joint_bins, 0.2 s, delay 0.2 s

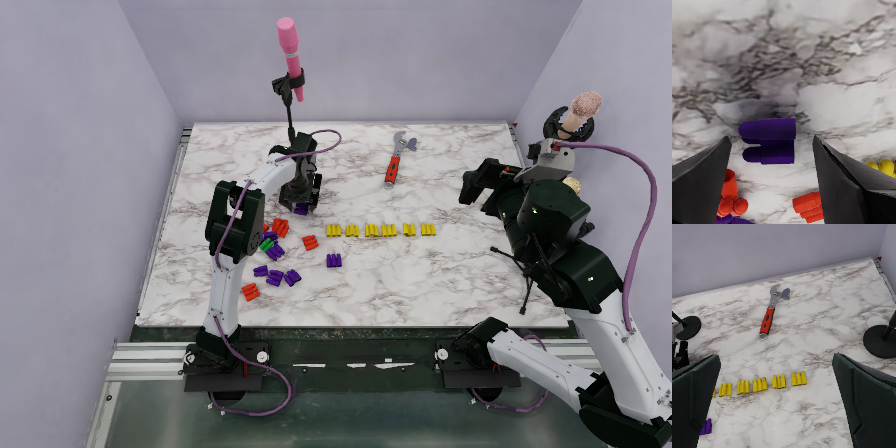R joints 33 45 73 -38 35 17, 242 -251 403, 99 -4 -15, -7 -98 -18, 87. L joints -21 130 104 -49 -1 -12, 432 138 22, 25 -6 -97, -16 -99 2, 60. Camera -174 46 947, 51 -1 -86, -1 -100 0

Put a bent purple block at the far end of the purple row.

128 128 128 128 128 128 255 128 128 128 128 128 128 179
